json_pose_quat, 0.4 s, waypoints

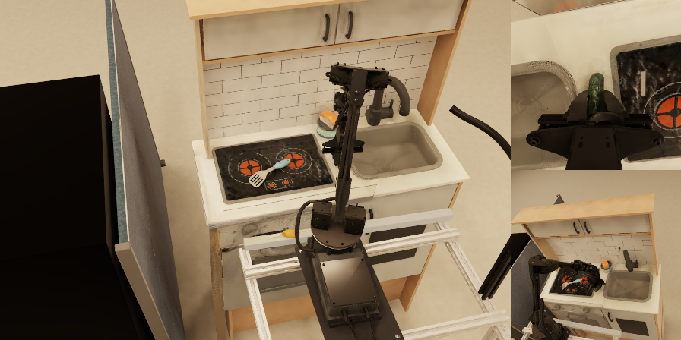R 300 -104 30, 0 -1 -100, 9 100 -1, 18. Camera -592 247 980, 68 -10 -73, -15 -99 0
{"arm": {"position": [0.300, -0.104, 0.030], "rotation": [0.001, 0.044, 0.999, -0.003], "gripper": 0.018}}

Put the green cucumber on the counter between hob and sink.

{"arm": {"position": [0.302, -0.106, 0.019], "rotation": [0.002, 0.044, 0.999, -0.004], "gripper": 0.032}}
